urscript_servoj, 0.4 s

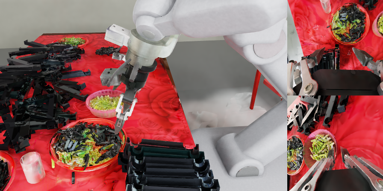R joints -55 52 -8 103 89 -21 49, 456 -150 57, 53 16 -83, -19 -93 -30, 21. L joints 3 -20 53 -115 -111 41 -44, 416 269 176, 31 -8 -95, -22 -98 1, 88. Camera 385 783 551, -5 -87 -50, -100 6 0
servoj([-0.9621, 0.9052, -0.1469, 1.7947, 1.5529, -0.3601, 0.8484]) # right
rq_move(194) # right
servoj([0.0550, -0.3565, 0.9221, -2.0154, -1.9390, 0.7229, -0.7678]) # left
rq_move(2) # left

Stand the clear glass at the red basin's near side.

servoj([-1.0335, 0.7321, -0.0107, 2.0279, 1.7225, -0.4000, 0.9429]) # right
rq_move(100) # right
servoj([-0.2670, -0.6303, 1.2449, -1.5592, -1.9243, 0.7226, -0.5191]) # left
rq_move(29) # left
